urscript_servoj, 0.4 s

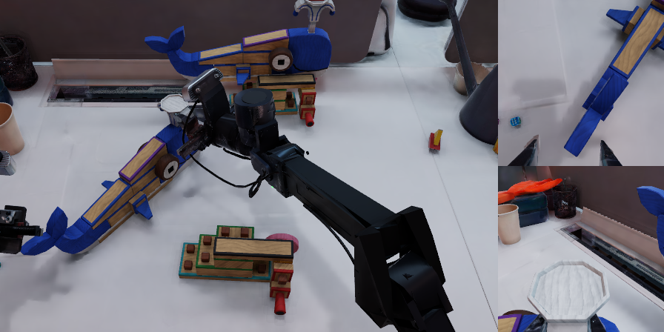R joints 30 149 126 12 -21 -6, 592 122 154, 59 78 -19, 80 -60 0, 22. L joints 13 73 60 -41 9 14, 338 347 167, 57 -4 -82, -7 -100 0, 40. Camera 6 2 707, 64 0 -77, 1 -100 1
servoj([0.5255, 2.6008, 2.2042, 0.2055, -0.3716, -0.0979]) # right
rq_move(192) # right
servoj([0.2192, 1.2717, 1.0504, -0.7075, 0.1564, 0.2385]) # left
rq_move(139) # left

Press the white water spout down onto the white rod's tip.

servoj([0.5236, 2.6425, 2.2064, 0.1480, -0.3719, -0.0909]) # right
rq_move(232) # right
rq_move(143) # left
